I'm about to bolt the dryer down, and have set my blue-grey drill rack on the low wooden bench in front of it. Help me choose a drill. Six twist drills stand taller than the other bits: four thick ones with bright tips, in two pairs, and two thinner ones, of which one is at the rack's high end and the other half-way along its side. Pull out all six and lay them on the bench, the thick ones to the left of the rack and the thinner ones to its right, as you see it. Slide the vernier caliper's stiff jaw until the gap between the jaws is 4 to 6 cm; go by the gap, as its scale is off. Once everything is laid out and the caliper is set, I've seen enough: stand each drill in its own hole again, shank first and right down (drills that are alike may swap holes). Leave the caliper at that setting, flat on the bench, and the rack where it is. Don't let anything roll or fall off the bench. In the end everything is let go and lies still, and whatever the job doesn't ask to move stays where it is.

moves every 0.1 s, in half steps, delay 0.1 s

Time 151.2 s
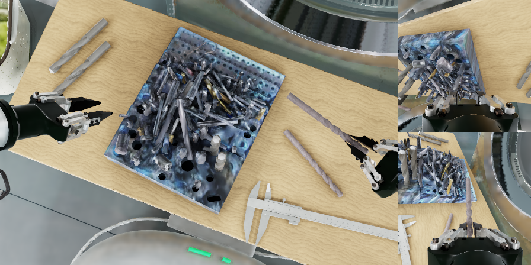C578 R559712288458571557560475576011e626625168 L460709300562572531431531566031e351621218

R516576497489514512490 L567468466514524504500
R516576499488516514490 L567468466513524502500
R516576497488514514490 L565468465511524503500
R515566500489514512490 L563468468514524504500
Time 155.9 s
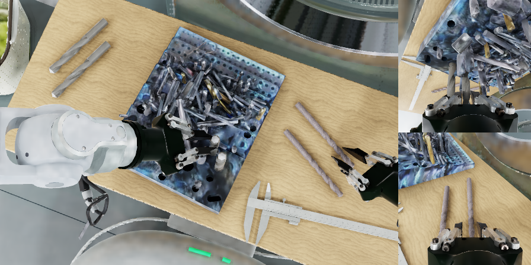C578 R564743288455571554577500564026e625636178 L505710286568572515478501597016e370620267

L503424497
L506420498
L506420498
L506424498
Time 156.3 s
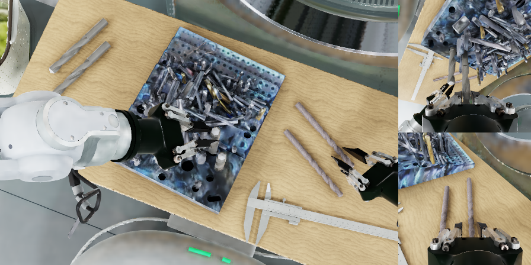C578 R564743288455571554577500564026e625636178 L505695286568572515478501597016e367618262

L497426503497492497490
L487426506492484496490
L485430511492482496490
L469452520492480494490
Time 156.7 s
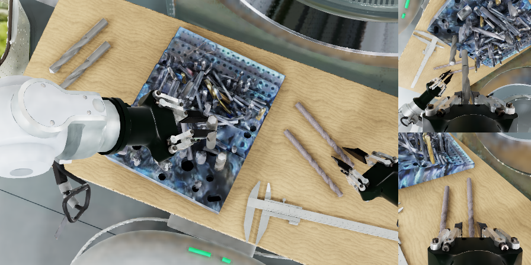C578 R564743288455571554577500564026e625636178 L503682287567572517468507595016e363618255

L449472531492480494490
L441484533491480497490
L442488537491480497490
L439494540490478495490
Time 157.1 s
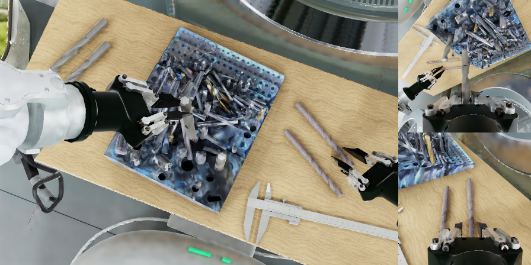C578 R564743288455571554577500564026e625636178 L492678293566572522456514589016e357621243

L437498539490478495490
L439498538490478495490
L439498538490478495490
L437498539490480495490
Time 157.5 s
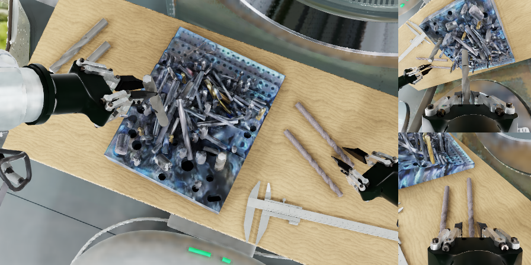C578 R564743288455571554577500564026e625636178 L478678301565572526443522579016e353624231

L437498541492480494490
L435500539490478495490
L436502537490478495490
L435502539490476495490
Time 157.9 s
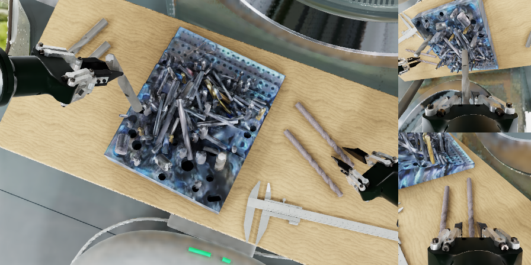C578 R564743288455571554577500564026e625636178 L466678308563571531433529569016e352624222

L434502537487474492490
L450502528490480495490
L476502516467456483490
L497500503441430466490
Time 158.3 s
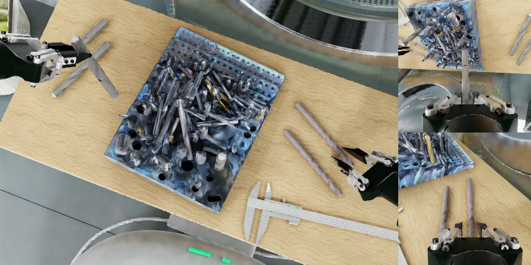C578 R564743288455571554577500564026e625636178 L457678314562570535424543549016e351622218

L497502499429418459490e501482502
L497504497422412457490e501484502
L494506495417410457490
L496506495417410457490
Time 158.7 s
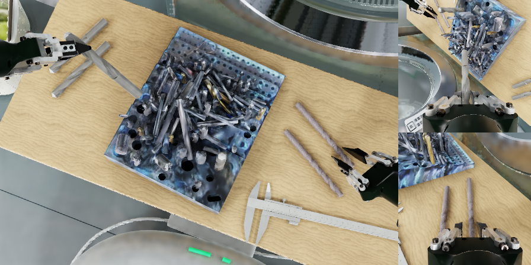C578 R564743288455571554577500564026e625636178 L456678314562570535435571475016e351620218

L497504497425416461490
L497502499432422463490
R503476497 L498502501434422462490
R505452494 L498502501434422462490
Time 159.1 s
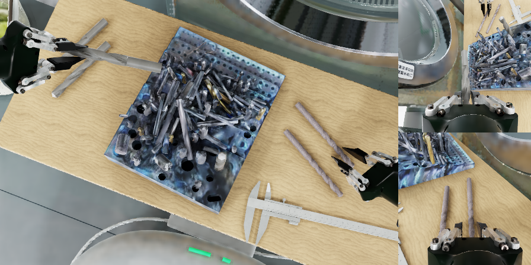C578 R564743287455572553577500564026e625635177 L456679313562570535491551415016e351620217

R503434497496510495473 L487530498457446476490e500512487
R499430496491522492473 L478556496482470489490e499506477
R487440498494518494483 L481554491490482495490
R476458491494514494500 L482556491490484495490
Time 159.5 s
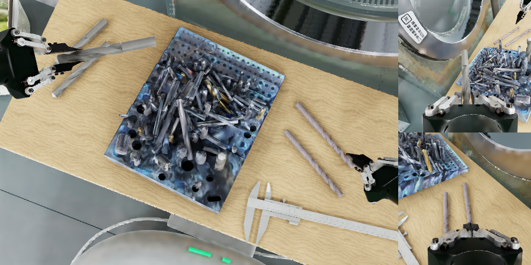C578 R564731285465576554584500555000e626632172 L453687312560570539522532408016e351621215

R469472482490516495500 L479564492490482495490
R459470477490518495500 L471574488488480495490
R472478490497510497500 L483546493492488496490
R460486485495508497500 L483548493492488496490
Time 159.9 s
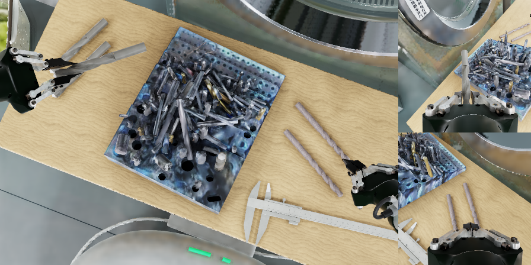C578 R559727281474581552589500545000e626632173 L449698311558571541534525409016e351620213

R461494476491516497500 L477558495492482494490
R438490469489516497500 L469576489489480493490
R459494481493508498500e499498538 L481548493492488496490
R455494483496508499500e500494546 L479550492493486498490e499510498
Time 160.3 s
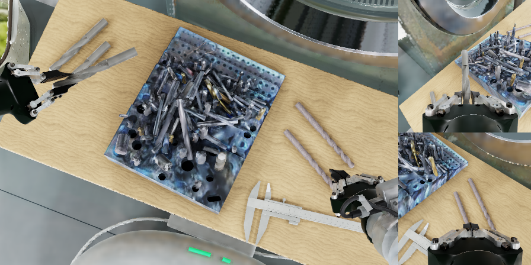C578 R552727276482585549594500534000e625633178 L444709310556570544545519413016e351620213

R458500473491516497500 L480558496494482494490e500512500
R436500463487516498500 L472572490489480493490
R455494483493508498500 L480546496492488496490
R455494485494508500500 L482544495494488495490
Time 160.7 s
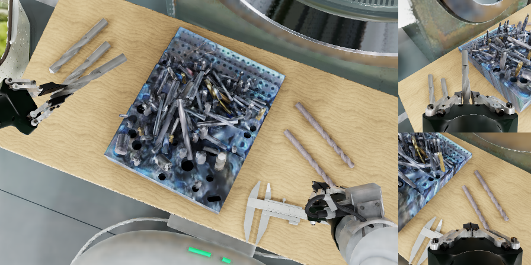C578 R545727271490589544597500523000e624635189 L440719309553571547555513418016e351621214

R457498476491516499500e485504572 L480558496494482494490
R440498470489516499500e477508589 L472576490490480495490
R461498481493508498500 L481548491492488496490
R454498479492510500500 L486546494492486496490
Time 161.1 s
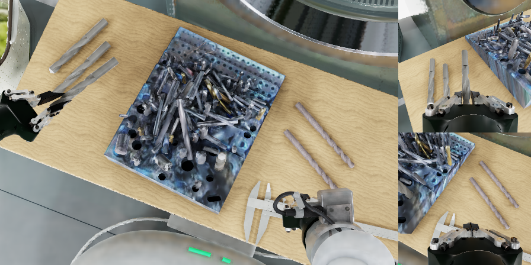C578 R538727266496592538599500512000e621637202 L437730309551570549565507424016e351621219

R449502470487520500500 L489554497491480492490
R441500472488516502500 L489556493492482494490
R450504480489514504500 L492544496495492497490
R462510487490516501500e466494567 L499536496
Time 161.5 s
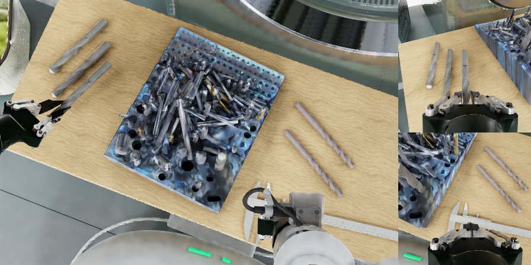C578 R530728259501596529600500498000e615641214 L435739308549570552573500432016e352621226

R470510491492516500500e468480566 L497530499
R479508494494510500500 L496526499
R489512497494510500500 L497514499501500502516
R496516501494512500500e485476532 L497508497501500502516
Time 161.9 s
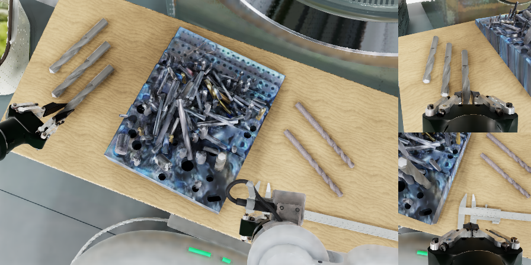C578 R525730257503597523599500488000e610639223 L435743309549570552573500431017e353621232

R497516503494510502500e485466532 L498504494500500500514
R502514508496508499500 L500504492498500501505
R501516504494510500500 L498506492
R499514504494512500500 L500504494
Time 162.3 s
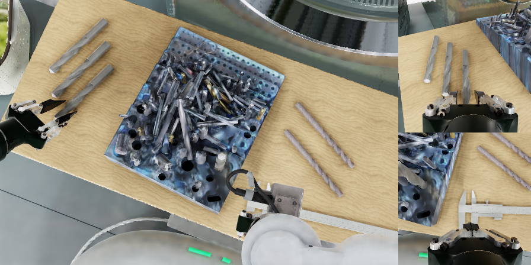C578 R525733256503598518598500481000e608636227 L435744309548570552573501432032e353621232

R499508504496508501500e489478518 L501502496
R498502507e493474517
R504500507
hold
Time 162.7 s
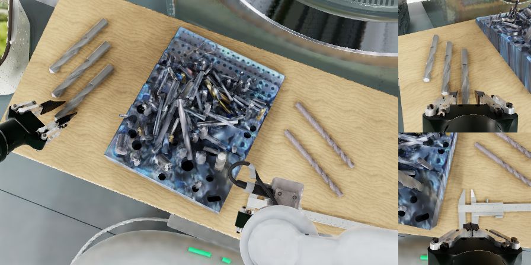C578 R525735256503599516597501478000e607634229 L435744309548570552573500432032e353621232

R499500504
R499500504
R501500504
R501498504
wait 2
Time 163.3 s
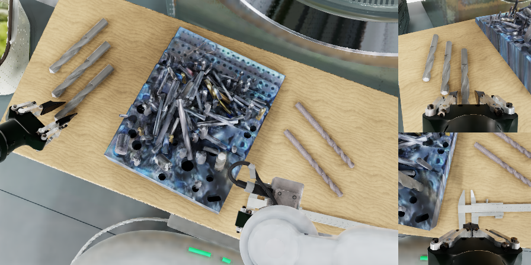C578 R525735257503599516597501477000e607634229 L435744308548571552573500432032e353621232

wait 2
R501516502
R501530504
R502528499
R501522497e491496511
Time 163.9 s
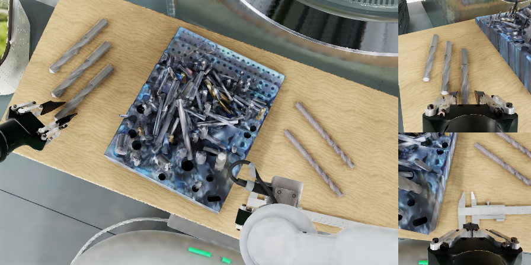C578 R525738258503599517597501477000e607635230 L435744308548571552573500432032e353621232

R499522498e492494513
R502522499
R502518499
R499516498500498500500
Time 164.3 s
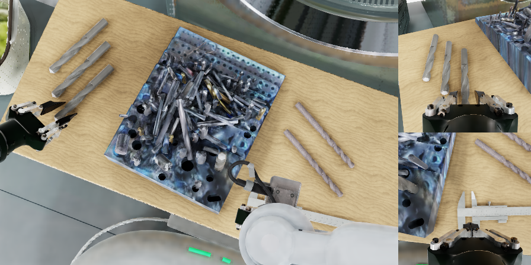C578 R525742258503599517597501477000e606635231 L435744308548571552573500432032e353621232

R499516496
R498518494
R498516494
R499510496e494496508
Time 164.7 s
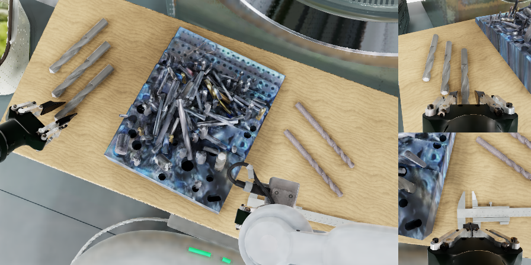C578 R525744258503598517598501478000e605636231 L435744308548571552573500432032e353621232

R499504496e494494508
hold
hold
hold
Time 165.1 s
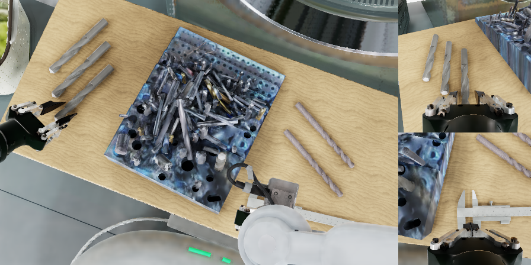C578 R525745258503599517598501478000e605635232 L435744308548571552573500432032e353621232

hold
R499498498500500500514
R499496498500500500508
R501496497500500500513
R506496498500500500507
R510496497500500500517
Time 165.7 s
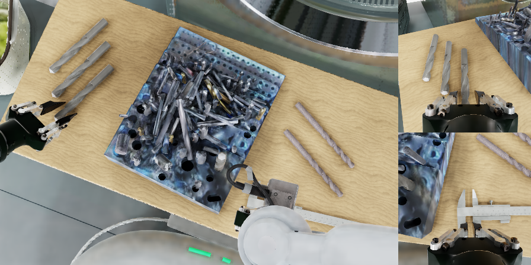C578 R525744258503599517598501478012e605635231 L435744308548571552573500432032e353621232

R515498493499500498513
R518500492499500498521
R522502491499500498515
R522504489497500499521
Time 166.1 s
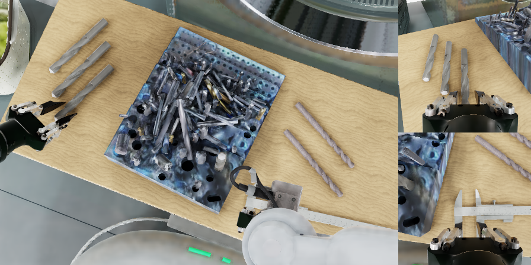C578 R527743257502598518598501479032e606634230 L435744308548571552573500432032e353621232

R522504489497502499515
R518504490497502499510
R515504493
R511504495
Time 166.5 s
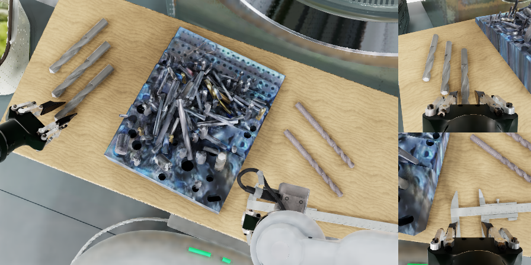C578 R528743256502598517598502479045e608633228 L435744308548571552573500432032e353621232

R509504495
R509504495
R509504495
R509504495
R509504495
R507504496e497494505
R507504496e497494505
R507504496
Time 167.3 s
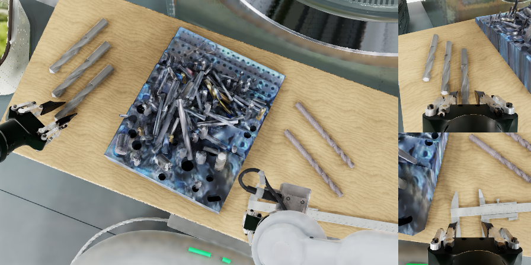C578 R529743256502599517598502479045e608633228 L435744308548571552573500432032e353621232

R507504496
R505504496
R505504496
R505504496
R505504496
R505504496
R505504496
R505504496499500498492
R505502496499500498492
R505490496499500498492
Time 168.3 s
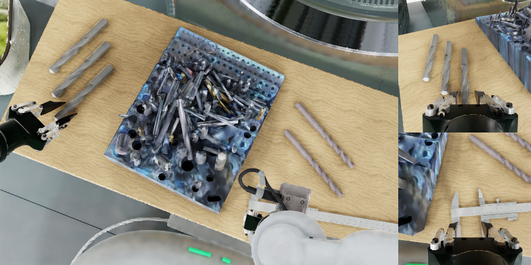C578 R529743256503598517598501479040e608632228 L435744308548571552573500432032e353621232

R503476497499500498495
R498444501
R493416504
R490440509
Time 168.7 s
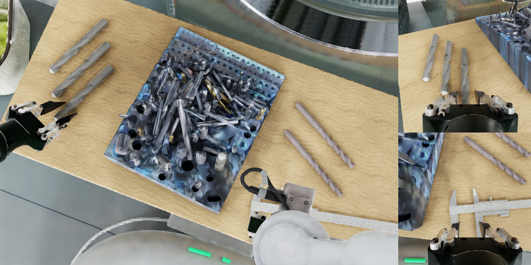C578 R531734255505599515598499478036e609629228 L435744308548571552573500432032e353621232

R492476507
R494496502
R494496502
R494496502
R494496502
R495496504
R497498503
